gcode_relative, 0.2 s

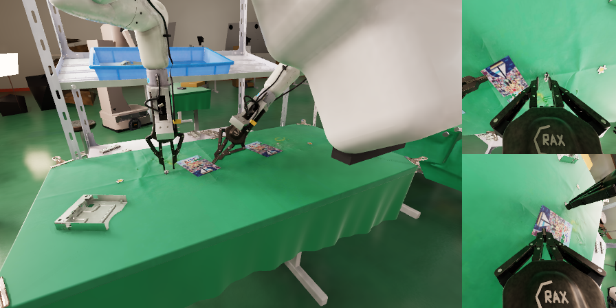R 342 81 24, 2 70 -72, 73 48 49, 0. L 382 234 24, 0 -1 -100, 21 98 -1, 26. Camera -345 385 381, 81 -43 -40, -47 -88 0

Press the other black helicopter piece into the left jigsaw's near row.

T1 G91 G1 X-0.4 Y3.3 Z-1.3 A0.2 B0.0 C-0.2 S0.0
T2 G91 G1 X0.6 Y6.1 Z-2.6 A0.3 B0.1 C-0.7 S26.0
